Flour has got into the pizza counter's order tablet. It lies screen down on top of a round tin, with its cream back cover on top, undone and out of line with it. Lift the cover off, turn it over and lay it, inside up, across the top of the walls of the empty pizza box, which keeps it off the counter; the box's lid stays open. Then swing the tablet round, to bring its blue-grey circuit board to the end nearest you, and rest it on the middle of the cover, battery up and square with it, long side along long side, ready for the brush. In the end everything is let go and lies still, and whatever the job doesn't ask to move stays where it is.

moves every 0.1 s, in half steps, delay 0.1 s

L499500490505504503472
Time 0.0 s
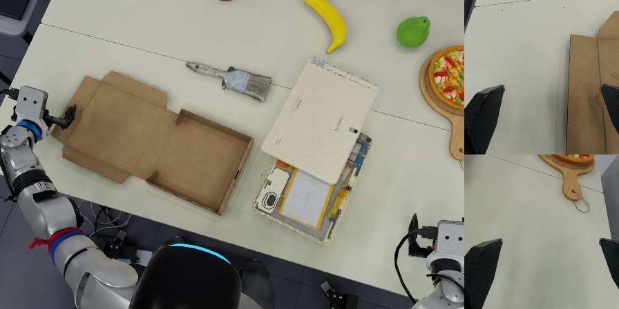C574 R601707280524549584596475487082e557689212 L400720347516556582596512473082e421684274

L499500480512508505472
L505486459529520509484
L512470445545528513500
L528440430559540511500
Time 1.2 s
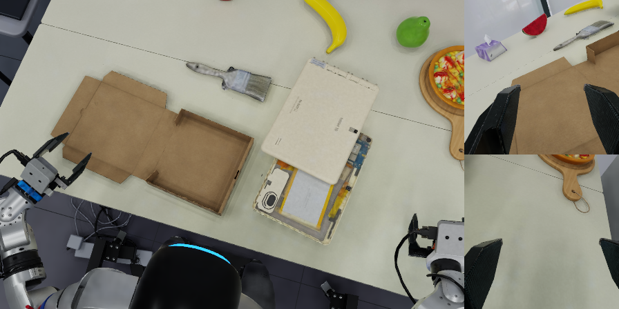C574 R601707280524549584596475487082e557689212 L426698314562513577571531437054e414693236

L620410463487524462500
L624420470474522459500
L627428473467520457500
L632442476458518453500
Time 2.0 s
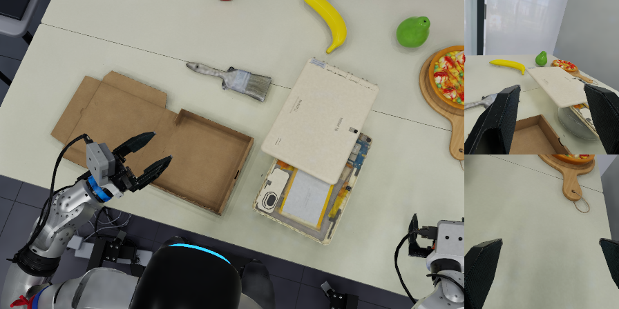C574 R601707280524549584596475487082e557689212 L476672306581494558553466422054e413691245

L611532496424506448500
L596550503422500451500
L590562504423498455500
L579578507424494457500
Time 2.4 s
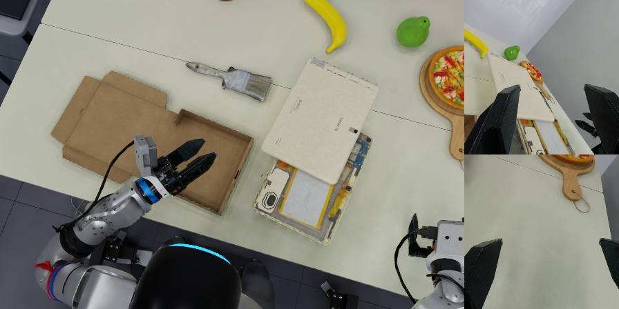C574 R601707280524549584596475487082e557689212 L494677306581493559532422446054e424701254

L572586511425492462500
L562598516428488466500
L559606517429486468500
L551600521441486475500
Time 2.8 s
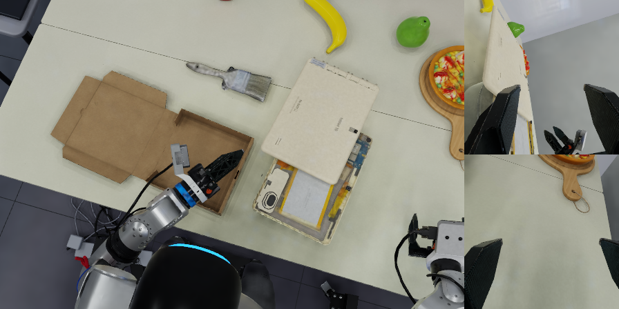C574 R601707280524549584596475487082e557689212 L505690308577500564515403482054e437710252

L550592524453490480500
L539566522472494489500
L532542518486498494500e545506496
L521518509495500495500e529504494
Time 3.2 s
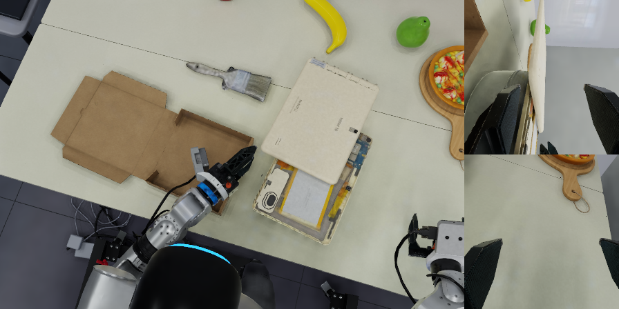C574 R601707280524549584596475487082e557689212 L511705312572510568505401509054e447713249

L513502501
L506498498
L507494496
L507494496
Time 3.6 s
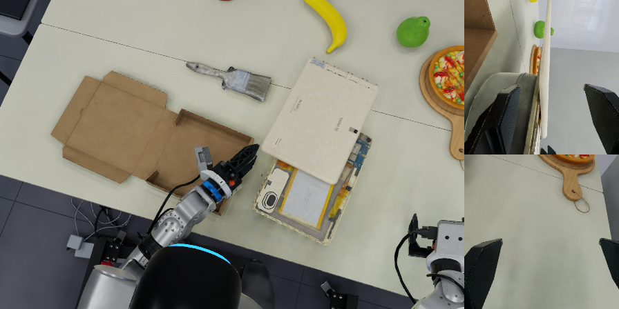C574 R601707280524549584596475487082e557689212 L513708314572511569504401511054e450713249

L507492496
L507494496
L505494496
L503496497
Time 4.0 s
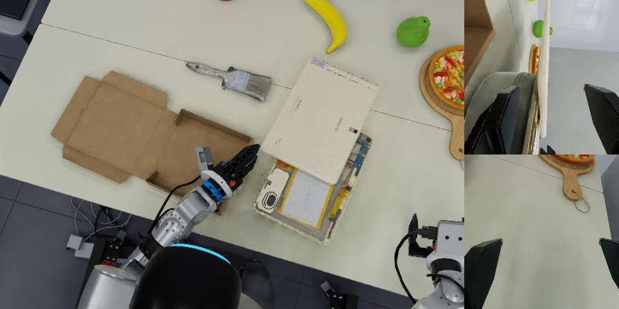C574 R601707280524549584596475487082e557689212 L513707313572510568504401511054e450713249

L501496498
hold
hold
hold
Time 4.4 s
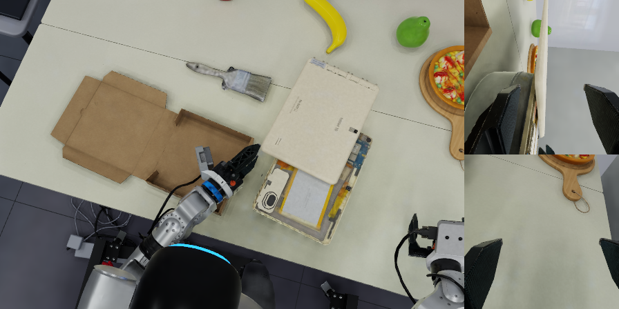C574 R601707280524549584596475487082e557689212 L513706313572510568503401510054e451713249

hold
L508502508
L516502514
L527504522
L525506522
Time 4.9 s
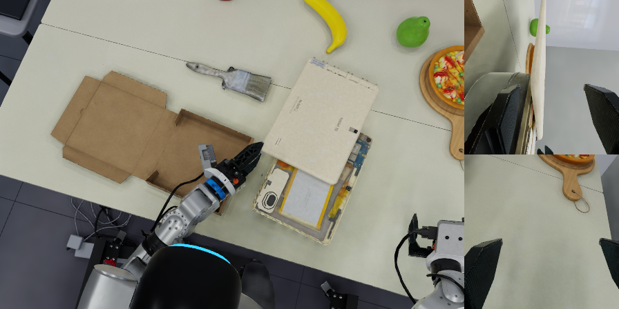C574 R601707280524549584596475487082e557689212 L516706315573509568503401510054e452713251

L522504521
L517506518
L514504515e526498505
L509504512e523498500
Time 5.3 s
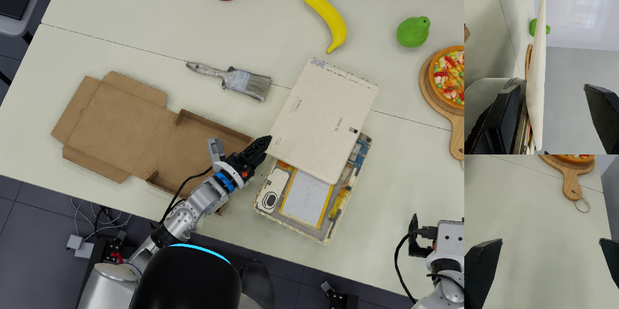C574 R601707280524549584596475487082e557689212 L520706318573509568503401510054e456712254

L509504512
L508506512
L513502511
L511502511
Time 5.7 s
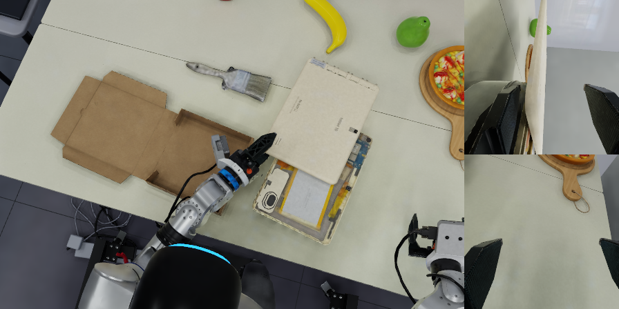C574 R601707280524549584596475487082e557689212 L521706319573510568504401510054e459712254

L508500508
L502502506
hold
hold
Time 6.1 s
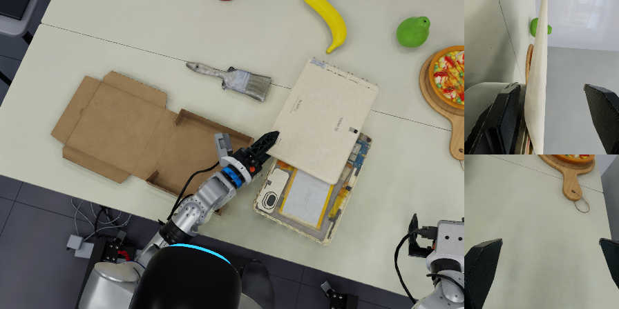C574 R601707280524549584596475487082e557689212 L523707320573510568504401510054e460712255

hold
L501498502502500499460
L501498502502500499460
L500500500500500500460
L500500500501500502478
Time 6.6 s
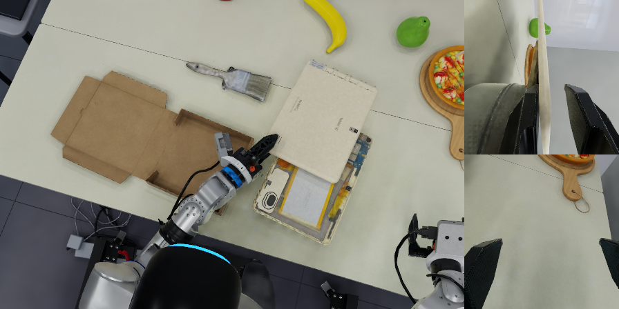C574 R601707280524549584596475487082e557689212 L523706320573509568503401510014e460712255

L500502500501500502493
L500502500501500502493
L498502501501500502493
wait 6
L496494499
L494484500501500502493
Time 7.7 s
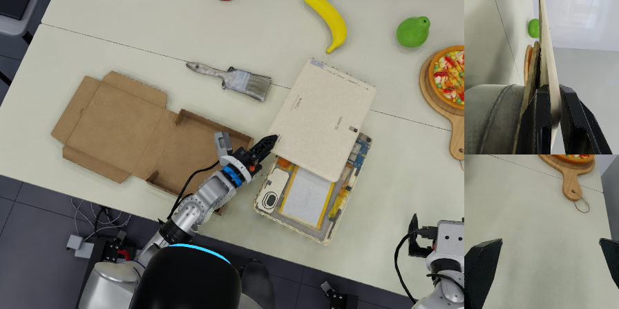C574 R601707280524549584596475487082e557689212 L522706321573509568504400509007e459712256

L487462497505502505493
L481444499508502506493
L483440498509502504493
L491446496508502498493
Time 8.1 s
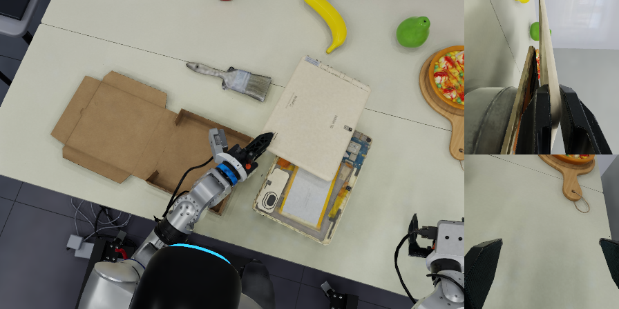C574 R601707280524549584596475487082e557689212 L519700321572512568511401507007e458712257

L497466497505502495493e510500499
L501478498503502495493e511500495
L503484497503502495493
L501490498
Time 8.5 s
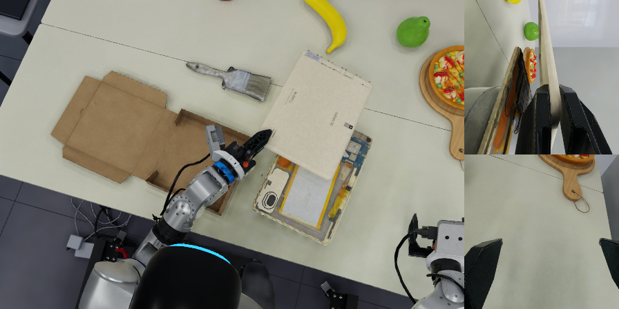C574 R601707280524549584596475487082e557689212 L519697320572512568511401506007e459711257

L503488497502502493493
L504488499502500493493
L502490499
L502494499
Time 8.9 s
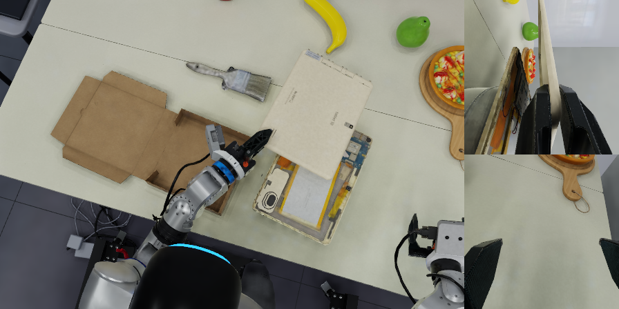C574 R601707280524549584596475487082e557689212 L519696320573510568510401505007e459711257

hold
hold
hold
hold
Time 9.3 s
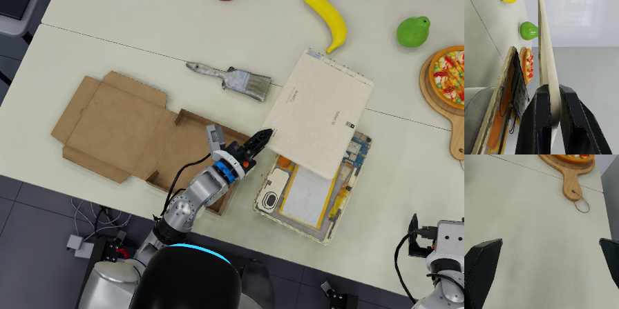C574 R601707280524549584596475487082e557689212 L519696320573509568509400504007e459711257

hold
R500500500500500500460 L493490498505502505493
R500500500500500500460 L484480496512502507493
R500500500500500500462 L461460494529502515493
R500500500500500500481 L443444495545502519493
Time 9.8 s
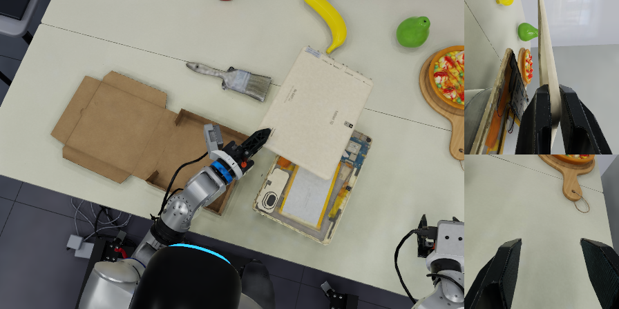C574 R601707280524549584596475487038e557689212 L517692320573506568512401497007e455711258

R496500501499500496493 L426436493561500527493
R492498500498500494500 L419430491570498527493
R482496501498498486500 L417436492575496531493
R473498501497498480500 L416442496577492531493
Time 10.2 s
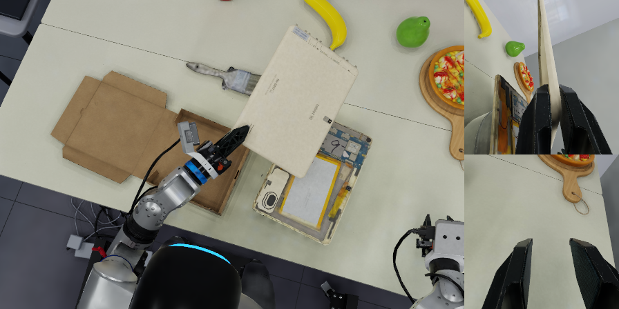C574 R599707280525549584595472488031e556689211 L503681318574492567528413459007e443710259

R461494500495496468500 L419456501576488535493
R452492501496494462500 L422464503574484536493
R442494499494490456500 L425474506571478541493
R437494499495490452500 L427480506571476541493
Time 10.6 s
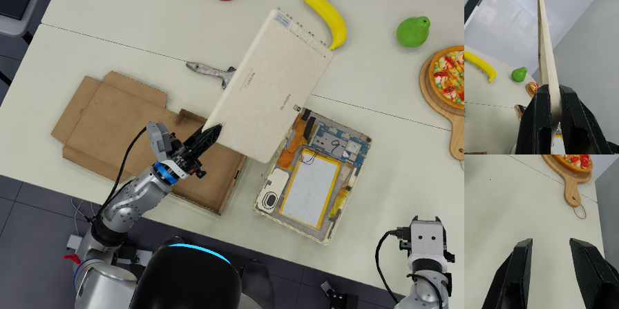C574 R593706279531546583589456491031e553690206 L493677317574480564544441432007e432706257

R434496495498486449500 L429486507570472543493
R432496494500484448500 L431494506569470547493
R433498489503480449500 L437502505568468550493
R430500488503478449500 L440508502566468552493
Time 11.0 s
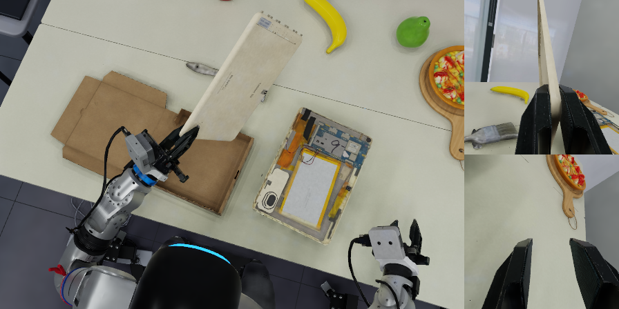C574 R581706277538537585570429499031e546690198 L482676316572473565564489424007e425704250

R432504486505476451500 L447518496563466555493
R429506484506474453500 L450526493562464560493
R428508480508472454500 L456534485561464562493
R428510478508470454500 L463538479557464565493
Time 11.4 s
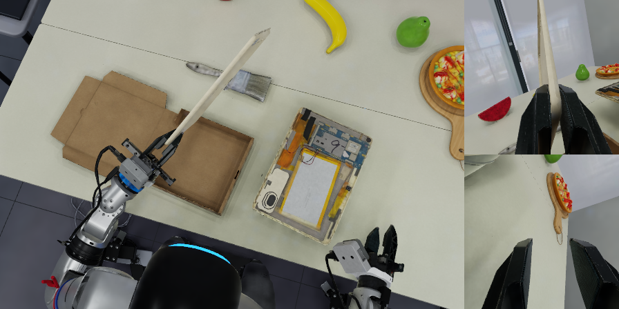C574 R572707274536525590549413505031e541688191 L476681314570474567572531437007e423703243

R427514476511468456500 L469546469552464567493
R428516472511468456500 L473550464548466570493
R432518471512468461500 L483554453541468574493
R434518472511468464500 L489554445538470577493e521486418
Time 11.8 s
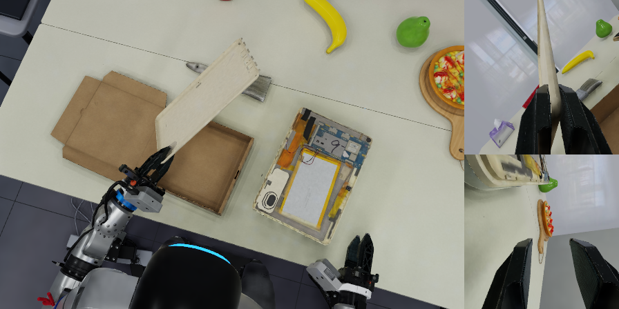C574 R561708270525510596521402505031e537686187 L471691308565483574560571464007e423701233

R446516476509474473500 L496558433530472579493e532480406
R454516477506478478500 L499562428525474582493
R468512482505486486500 L506558424515482577493
R477512485502490493500 L511552426511486572493
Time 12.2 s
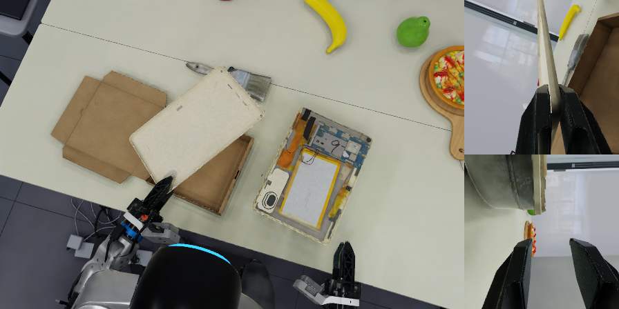C574 R553710267511501599502400500031e535685186 L471703296557500582525595483007e428697217

R485510490 L511534443507492550493
R490508492 L510522460506496536493
R492506494 L506508478505500517493
R494506493 L501504487502500508493
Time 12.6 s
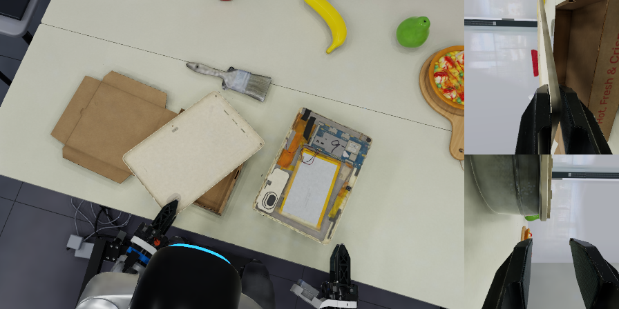C574 R552710266507499600499400499031e535684186 L472710287550514585496599487007e435691206

R494506493 L500500494
R495506495 L498500494
R495504497 L498500494
R498504499 L498500494
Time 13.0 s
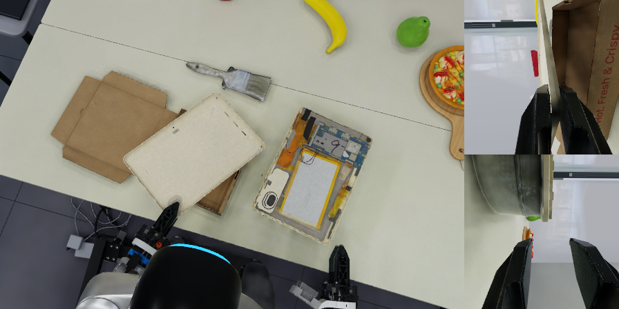C574 R551711266507500600500400500031e535684186 L473710286550514585493599488007e436691206

L497500497
hold
hold
hold
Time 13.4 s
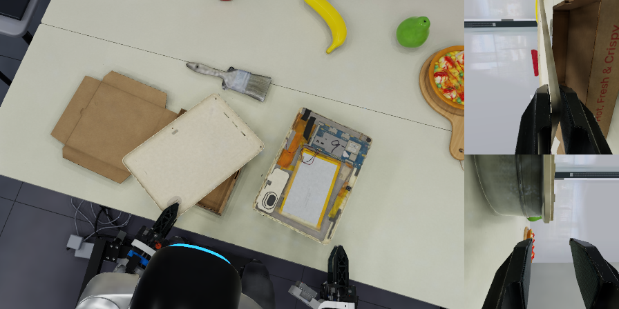C574 R551711265507500600501400500031e535684186 L473710286550514586494599488007e436690205

hold
L500506500
L500512500
L499520502
L499522502
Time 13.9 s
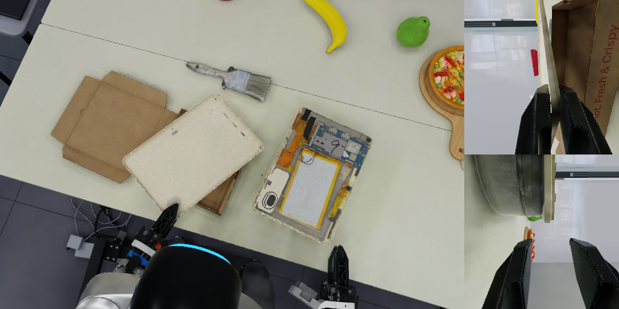C574 R551711265507500600501400500031e535684186 L472711286550514586495599487007e435691206

L499522502
L498522501
L500516500
L500514500498498501493
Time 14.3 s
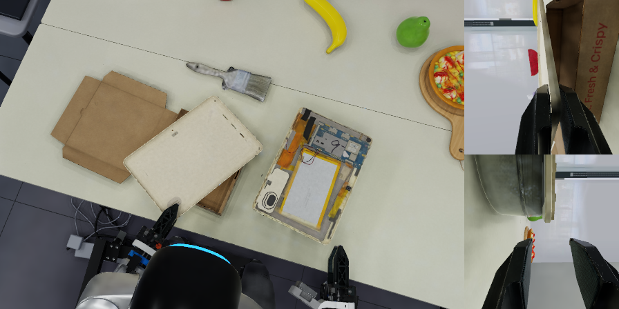C574 R551711265507500600501400500031e535684186 L472714286550514586495599487007e436692206

L501516502
L501512502
L501508502
L501504502
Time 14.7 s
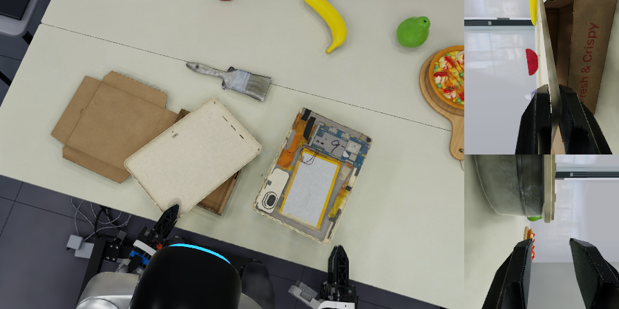C574 R551711265507500600501400500031e535684186 L472716286550514586495599487007e436692207

L501504502
hold
hold
hold
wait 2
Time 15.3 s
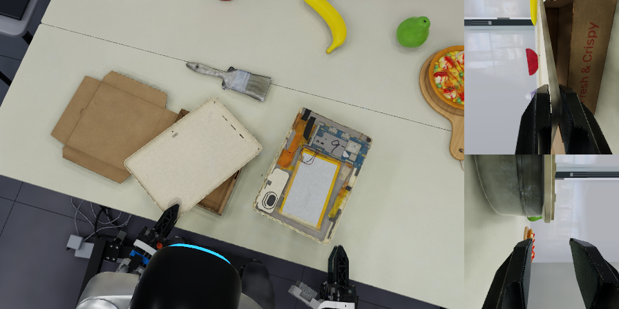C574 R551711265507500600501400500031e535684186 L472716286549514586495599487007e436692207

R497500503 L499502498500500500539
R493500506500502500500 L499502498500500500539
R485500512500504500500 L500500500500500500530
R478500518500506500500 L500498500500500500510
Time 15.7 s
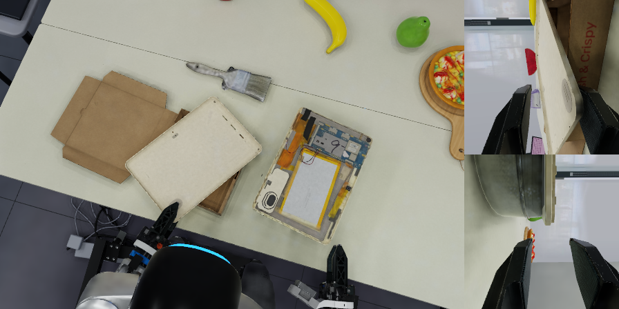C574 R550711266508500600501400500031e534685186 L472716286549514586494599487040e436693207

R472500526499508498500 L498500501500508500500
R467500532499508498500 L496500501500514500500
R464500535499508498500 L495502504497532497500
R460500536500508500500 L489504507495544497500
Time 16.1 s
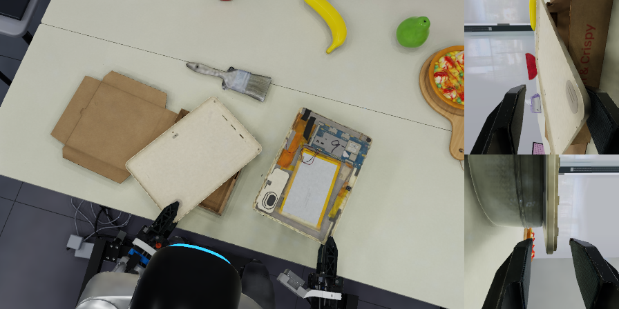C574 R545711271514499599500400499031e528690187 L472717286557515581493599487045e430692211

R460500534500510500500 L486502508495552495500
R460500534500508500500 L482502509494552493500
R463500531499506498500 L479502508494552493500
R466500528499504498500 L478502510495550495500
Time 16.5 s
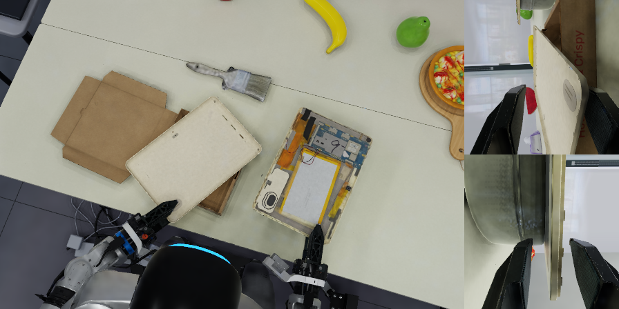C574 R540712276520499598501400499031e523695190 L471717287579515559490599488045e418692223

R474498520 L480500510495536495500
R479498514500502500500 L483500507495524497500
R486496508 L489496505497512497500
R489496505 L491496507
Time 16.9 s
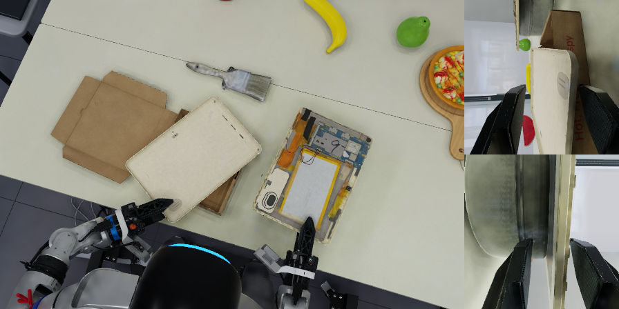C574 R537712279523500597500400500031e519698193 L469718287590516539489598486045e413690235

R491496505 L492494508
R493496504 L492494510
R493496504 L492494510
R492496502 L493494512
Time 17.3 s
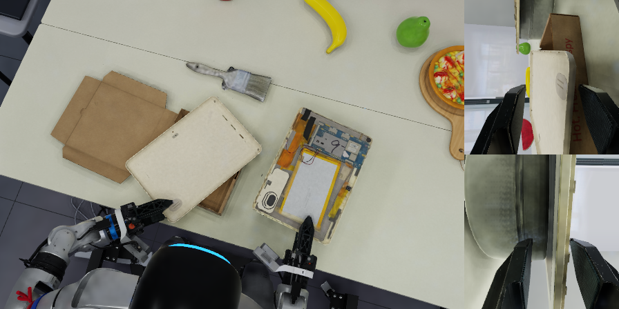C574 R537712280523500597500400500031e519698193 L469719286591516538489598486045e412689236

R494496502 L494494510
R496496501 L496494507
L497496505
hold
